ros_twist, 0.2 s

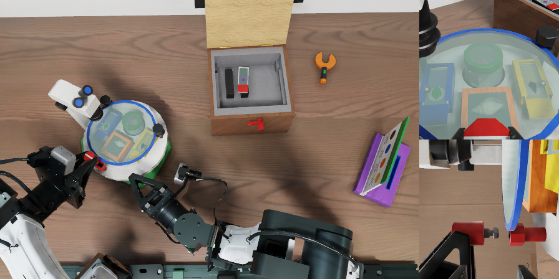R 204 197 170, 67 74 0, 0 0 -100, 25. L 243 292 201, 79 -51 -34, -55 -84 0, 21. Camera 19 23 914, 35 2 -94, 0 -100 -2

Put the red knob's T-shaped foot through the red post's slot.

right_twist: {linear: {x: 0.000, y: 0.000, z: 0.000}, angular: {x: 0.00, y: 0.00, z: 0.00}}
right_gripper: {position: 0.026}
left_twist: {linear: {x: -0.002, y: 0.002, z: -0.003}, angular: {x: 0.00, y: 0.00, z: 0.00}}
left_gripper: {position: 0.000}
